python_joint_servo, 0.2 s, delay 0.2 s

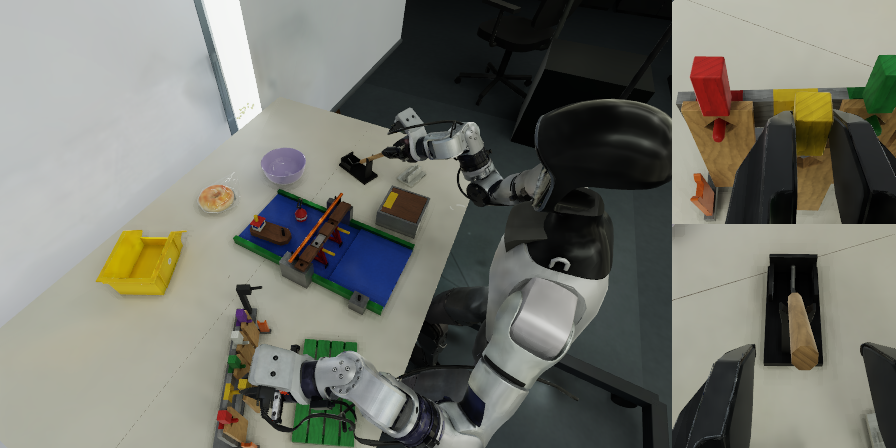R joints -39 -31 -23 -18 91 80 -78, 359 -261 152, 79 -30 -53, -34 -94 1, 42. L joints -17 49 33 -15 -71 64 38, 331 373 143, 82 38 -43, 43 -90 1, 12. Camera 143 435 701, 31 -56 -77, -88 -48 0
right.servo_j([-0.687, -0.544, -0.402, -0.313, 1.595, 1.394, -1.359])
right.gripper.move(0.042)
left.servo_j([-0.292, 0.847, 0.576, -0.265, -1.241, 1.124, 0.659])
left.gripper.move(0.012)

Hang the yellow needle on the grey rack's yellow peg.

left.servo_j([-0.288, 0.851, 0.583, -0.262, -1.242, 1.122, 0.655])
left.gripper.move(0.000)
